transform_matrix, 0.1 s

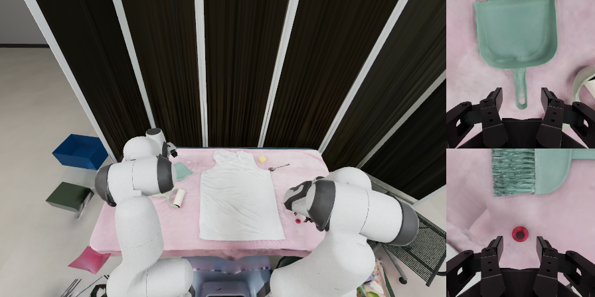R 359 -385 55, 0 0 -100, -68 -73 0, 45. L 595 385 96, 0 1 -100, -73 -68 -1, 52. Camera -129 33 1085, 69 1 -73, 3 -100 1
right matrix: 0.734 -0.679 -0.001 0.359 -0.679 -0.734 0.003 -0.385 -0.002 -0.002 -1.000 0.055; gripper: 0.045
left matrix: 0.679 -0.734 -0.002 0.595 -0.734 -0.679 0.012 0.385 -0.010 -0.007 -1.000 0.096; gripper: 0.052

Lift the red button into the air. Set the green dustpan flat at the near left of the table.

right matrix: 0.735 -0.678 -0.001 0.359 -0.678 -0.735 0.002 -0.385 -0.002 -0.001 -1.000 0.054
left matrix: 0.699 -0.715 -0.001 0.599 -0.715 -0.699 0.004 0.385 -0.003 -0.002 -1.000 0.087
